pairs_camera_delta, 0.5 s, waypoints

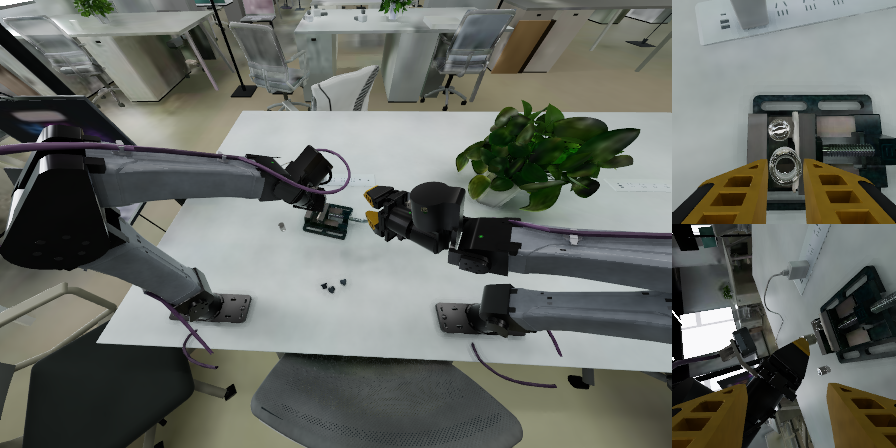R 84 -48 467, -55 -41 72, 18 79 59, 46. L -65 -74 589, 16 -2 99, 97 20 -16, 18. Camera 554, -2 -55 -83

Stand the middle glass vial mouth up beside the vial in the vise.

R: position x=+0 y=-3 z=-3 rotation rx=+0.9 ry=-0.1 rz=+1.0 grip=-1 | L: position x=+4 y=+8 z=+16 rotation rx=-0.1 ry=-0.1 rz=+0.0 grip=-5
